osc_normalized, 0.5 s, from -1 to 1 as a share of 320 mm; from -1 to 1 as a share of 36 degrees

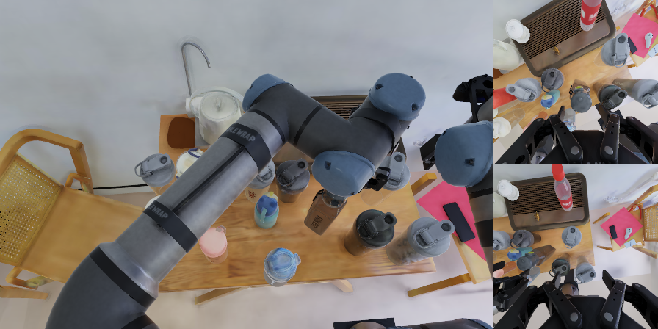R 344 -423 362, 0 1 -100, -14 -99 0, 88. L 356 -224 293, 0 1 -100, -47 -89 -1, 76. Camera 63 13 997, 45 -3 -89, -7 -100 0

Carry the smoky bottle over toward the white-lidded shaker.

[0.000, 0.000, 0.000, 0.000, 0.000, 0.000, -1.00, -0.005, 0.002, -0.078, 0.000, 0.000, 0.000, -0.74]
